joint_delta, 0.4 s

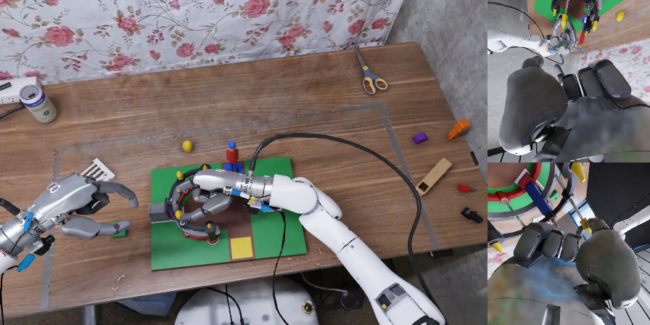R joints -43 -19 -29 -86 -9 30 33, 431 131 191, -43 75 -50, -86 -51 -2, 12, tips -62 -154 222, -61 -175 225, -24 -140 128, -9 -151 127, 10 -155 115. L joints 74 58 -16 -103 -18 -43 -37, 396 211 326, -20 -70 -68, 93 -36 11, 28, tips -67 154 208, -66 190 208, -31 151 116, -11 156 108, 6 158 101. Camera 112 38 1037, 45 -8 -89, -17 -98 0

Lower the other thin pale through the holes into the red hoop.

R505504495527495521495494i500500500 L500500500500500500500502t500501500i500500500r500500500l500500500
